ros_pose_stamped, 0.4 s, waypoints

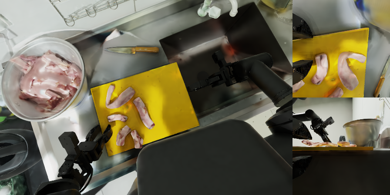R 229 -225 7, 8 100 1, 0 1 -100, 34. L 215 214 25, 49 -45 -75, -32 -89 33, 46. Camera 159 34 780, 14 -6 -99, -39 -92 0
right_pose: {position: {x: 0.2294, y: -0.2247, z: 0.0066}, orientation: {x: -0.703, y: 0.028, z: -0.026, w: 0.710}}
right_gripper: {position: 0.0336}
left_pose: {position: {x: 0.2147, y: 0.2141, z: 0.0253}, orientation: {x: 0.928, y: -0.108, z: 0.287, w: 0.210}}
left_gripper: {position: 0.0457}

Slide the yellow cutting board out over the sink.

right_pose: {position: {x: 0.2277, y: -0.2268, z: 0.0044}, orientation: {x: -0.707, y: 0.026, z: -0.023, w: 0.706}}
right_gripper: {position: 0.0341}
left_pose: {position: {x: 0.2126, y: 0.1857, z: 0.0253}, orientation: {x: 0.927, y: -0.109, z: 0.284, w: 0.219}}
left_gripper: {position: 0.0442}
